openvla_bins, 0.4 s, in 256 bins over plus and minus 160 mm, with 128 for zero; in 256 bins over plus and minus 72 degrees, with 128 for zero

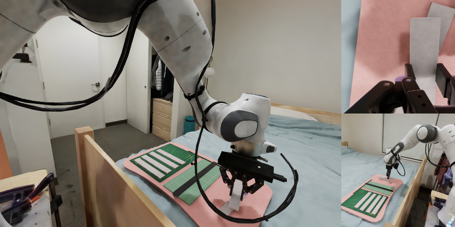R 228 279 520, -5 96 26, -84 -18 51, 30. Camera 458, 7 -96 -26

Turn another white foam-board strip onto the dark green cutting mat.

93 104 190 130 92 118 0
